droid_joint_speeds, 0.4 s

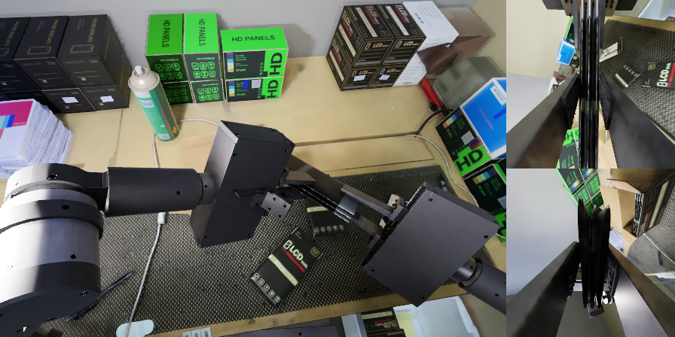R joints 123 -96 57 115 22 -61 -51, 463 -78 267, 65 75 -13, -53 33 -78, 23. L joints -144 -95 130 -95 -54 75 74, 483 -5 281, 22 -84 -50, -53 33 -78, 19. Camera 334 91 630, 46 -6 -89, -5 -100 4

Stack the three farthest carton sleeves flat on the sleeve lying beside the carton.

[0.01, 0.02, -0.02, 0.00, 0.01, 0.01, 0.03, 1.00, 0.00, 0.01, 0.00, 0.00, -0.01, -0.01, 0.00, 1.00]
